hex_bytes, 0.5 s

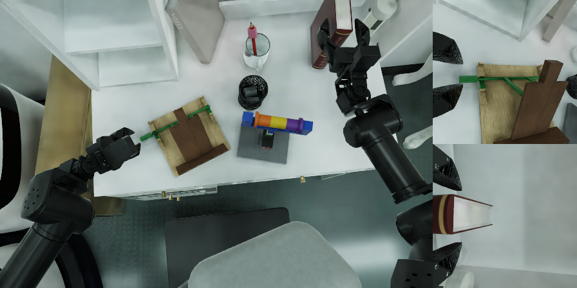R 360 806 536, 2 10 99, 100 1 -2, 80. L -243 902 200, 32 81 49, 43 34 -84, 30. Camera 1003, 0 98 20, 100 0 0

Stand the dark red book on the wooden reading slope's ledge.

7FF80786E800800800222800800800800800800AD2
